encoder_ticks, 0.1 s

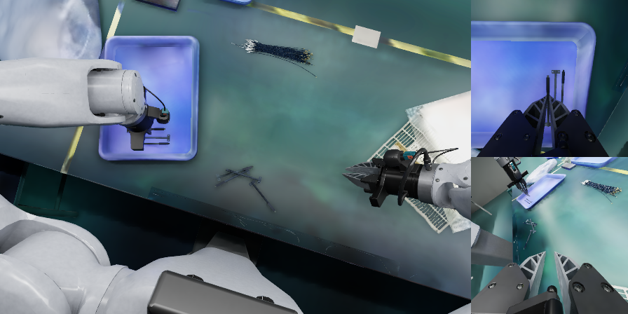R joints -147 60 74 -105 105 -34 43, 294 -203 119, 1 71 -70, 87 -35 -35, 14. L joints -25 -27 66 -118 -50 42 -20, 271 283 42, 0 0 -100, -96 -29 0, 3. Camera 146 15 855, 15 4 -99, 29 -96 0
380,2729,2887,852,3248,1665,2535,14,1767,1738,2804,710,1480,2527,1817,3

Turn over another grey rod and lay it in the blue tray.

383,2731,2883,853,3246,1665,2535,14,1776,1734,2801,717,1479,2522,1819,0
